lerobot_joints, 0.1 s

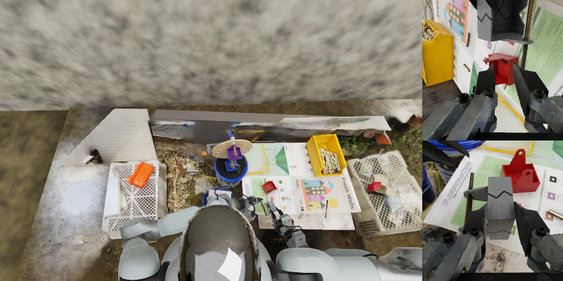R joints -48 0 -67 125 43 31 42, 248 -289 98, 79 22 -58, 30 -95 4, 26. L joints 36 -68 41 -110 62 2 44, 291 -223 109, 25 -74 -62, -20 59 -78, 19. Camera 59 8 1267, 44 1 -90, -1 -100 -2
{"right_j1.pos": -48.1, "right_j2.pos": 0.0, "right_j3.pos": -66.6, "right_j4.pos": 125.3, "right_j5.pos": 42.9, "right_j6.pos": 30.9, "right_j7.pos": 42.0, "right_grip.pos": 28, "left_j1.pos": 36.0, "left_j2.pos": -68.3, "left_j3.pos": 41.4, "left_j4.pos": -109.5, "left_j5.pos": 61.8, "left_j6.pos": 1.9, "left_j7.pos": 44.2, "left_grip.pos": 21}

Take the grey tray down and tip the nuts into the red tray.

{"right_j1.pos": -48.8, "right_j2.pos": 3.5, "right_j3.pos": -67.2, "right_j4.pos": 122.1, "right_j5.pos": 44.0, "right_j6.pos": 34.0, "right_j7.pos": 42.6, "right_grip.pos": 16, "left_j1.pos": 38.0, "left_j2.pos": -66.2, "left_j3.pos": 43.1, "left_j4.pos": -108.6, "left_j5.pos": 63.7, "left_j6.pos": 0.0, "left_j7.pos": 38.1, "left_grip.pos": 19}
